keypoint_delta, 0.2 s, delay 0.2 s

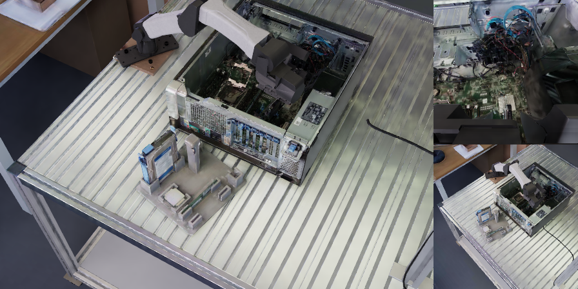R 182 1156 1009, 42 74 52, 78 -1 -62, 58. Camera 1235, 0 81 59, 100 0 0

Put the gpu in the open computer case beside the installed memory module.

R460407514534512476529485459
